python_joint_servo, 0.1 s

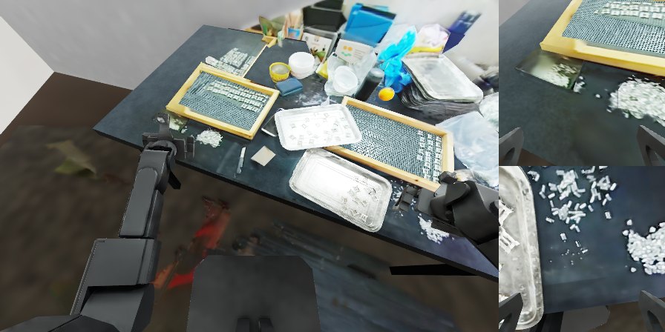R joints 14 50 7 -103 -57 -44 70, 364 -448 67, 8 -5 -100, -50 -86 0, 99. L joints 6 -9 0 86 1 -1 -34, 613 273 97, 85 8 -52, 1 -99 -14, 99. Torso joints 34. Base. Camera 220 24 602, 49 0 -87, 0 -100 0
right.servo_j([0.242, 0.873, 0.129, -1.791, -0.988, -0.767, 1.218])
right.gripper.move(0.099)
left.servo_j([0.112, -0.158, 0.002, 1.507, 0.018, -0.014, -0.602])
left.gripper.move(0.099)
torso.move(0.034)
base.move(0.000, 0.000, 0.000)

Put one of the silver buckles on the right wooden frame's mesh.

base.move(0.009, 0.005, 0.005)
